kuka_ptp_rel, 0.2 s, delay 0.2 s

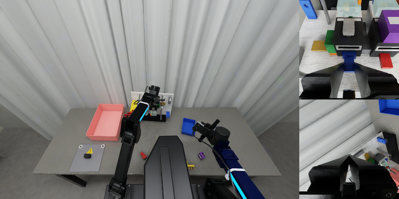R joints -2 47 28 2 -4 -64, 328 -253 331, 94 5 -33, -31 49 -82, 0. L joints -23 134 126 -40 -10 -12, 583 47 276, 66 -8 -74, 10 99 -2, 20. Camera -105 74 996, 70 1 -72, -1 -100 -1

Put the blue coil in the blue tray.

L: PTP_REL {A1 0.05, A2 -0.02, A3 0.16, A4 -0.15, A5 0.04, A6 0.04}
L: GRIP(0.0)
